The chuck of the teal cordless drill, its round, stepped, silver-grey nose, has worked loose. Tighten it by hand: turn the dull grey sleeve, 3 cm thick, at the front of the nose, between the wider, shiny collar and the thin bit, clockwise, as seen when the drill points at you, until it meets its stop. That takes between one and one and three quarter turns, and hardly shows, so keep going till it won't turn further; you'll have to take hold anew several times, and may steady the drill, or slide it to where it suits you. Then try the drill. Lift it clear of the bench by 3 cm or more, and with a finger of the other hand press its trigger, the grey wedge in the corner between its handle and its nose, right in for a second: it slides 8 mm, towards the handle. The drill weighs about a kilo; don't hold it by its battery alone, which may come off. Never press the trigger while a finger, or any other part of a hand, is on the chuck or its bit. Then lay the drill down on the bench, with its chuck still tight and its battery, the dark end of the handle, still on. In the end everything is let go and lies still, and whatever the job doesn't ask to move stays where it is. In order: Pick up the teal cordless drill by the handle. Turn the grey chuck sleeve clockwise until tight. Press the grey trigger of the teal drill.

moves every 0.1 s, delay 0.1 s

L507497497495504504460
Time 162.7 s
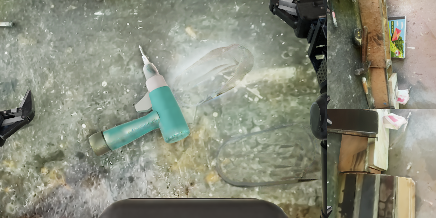C578 R555687355487528595599500514107e566685221 L416684306525526594597502474107e423672173

L515494493490508508460
L528488488486513513460e447483508
L538489483482516516480e436482524
L546491480480519518493
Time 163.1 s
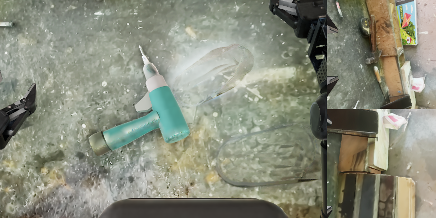C578 R555687355487528595599500514107e566685221 L426683301532550580590509458059e409669180

L550492481481519518500
L552493483483519518500
L549492483485520517500
L530499488487512514500e447442594
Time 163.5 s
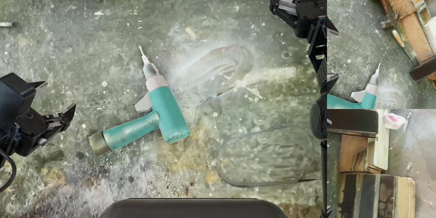C578 R555687355487528595599500514107e566685221 L445683295538572559577512437058e390665205

L534504479480516519500e451416618
L541507472474520525500e474413641
L537513470469521531500e502417650
L526520471466522537500e528419648
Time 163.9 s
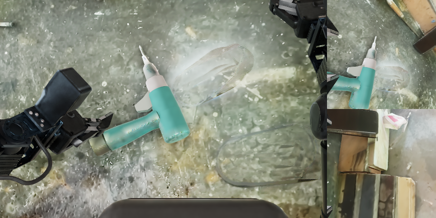C578 R555687355487528595599500514107e566685221 L464686289543581540562506422058e385655232

L511524478467522540500e542423633
L500527486470522542500e553426618
L490524496477518538500e550434594
L484520504484514532500e544445569
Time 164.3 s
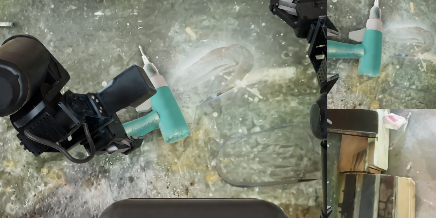C578 R555687355487528595599500514107e566685221 L473693281526596505543493410058e392643260

L484511510492508521500e528463540
L492502510500502508500
hold
hold
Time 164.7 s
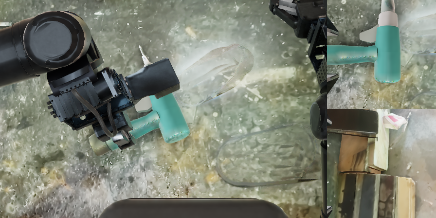C578 R555687355487528595599500514107e566685221 L469696283508600497538494408058e400633273

hold
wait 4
L502517499
L503534498499501500500
L503538493
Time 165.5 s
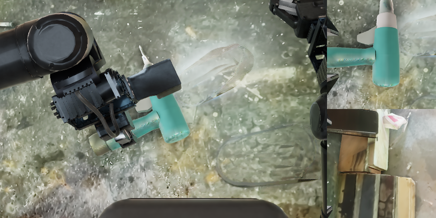C578 R555687355487528595599500514107e566685221 L469700284507600498537496407058e401635272

L503533495
L502523496
L502515496
L501508498500500500460e499498500
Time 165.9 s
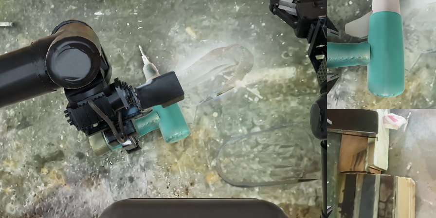C578 R555687355487528595599500514107e566685221 L471712283508600497537494407058e403642270

L500503498500500500460e498495501
L497500501500501500460
L498500500500501500460
L499500499500500500460
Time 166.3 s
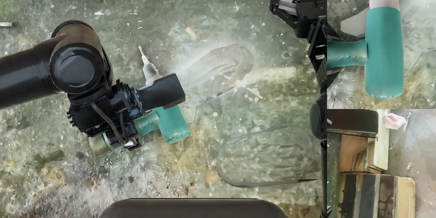C578 R555687355487528595599500514107e566685221 L471713283508600497536494407042e403642270

L499500499500500500460
hold
hold
hold
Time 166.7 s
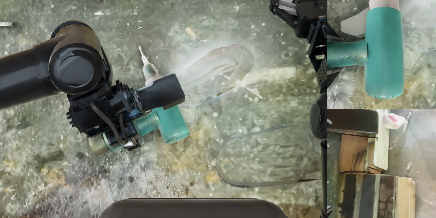C578 R555687355487528595599500514107e566685221 L471713283508600497537494407042e403642270

hold
R500497499501497495460 L498499504499506501490
R500494498502495490460 L497498508499512502490
R499490495503491483460 L498496515500520504490
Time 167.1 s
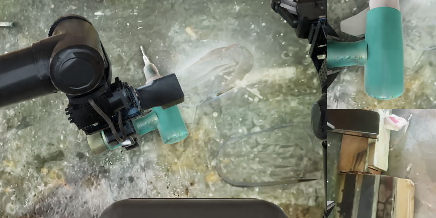C578 R555686355486528595598493517078e571683220 L470713284507600494529492405041e404638272

R497488492503489479480e549486498 L499495520501525505490
R497488489504488478492e551483496 L501493523502529505490e516446524
R496488487505487477500 L502492525502532505490e520435524
R495490485505488477500 L502491526503533506490e525436521
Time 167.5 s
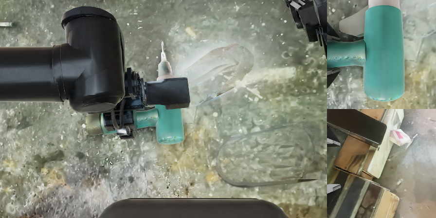C578 R555681351479527594588463531058e587678219 L471712290500600492495492400041e409624279

R494492484505488478500 L499491526504530507490
R493492482506488479500 L503492525504527506490
R494493480506488478500 L506493523504526506490
R493495478506487478500 L509493522504526505490
